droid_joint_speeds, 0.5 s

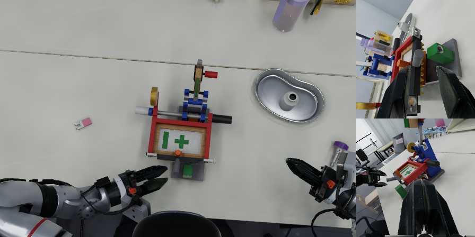R joints 19 -78 -2 4 90 4 71, 223 -222 142, 53 85 -2, 73 -46 -51, 0. L joints -81 80 -129 -36 5 -8 37, 192 40 85, 42 -87 -26, -55 -2 -83, 31. Camera 68 2 925, 29 1 -96, 5 -100 0

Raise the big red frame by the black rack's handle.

[0.00, 0.00, 0.00, 0.00, 0.00, 0.00, 0.00, 1.00, -0.02, -0.27, 0.14, 0.04, -0.29, 0.12, -0.05, 0.69]
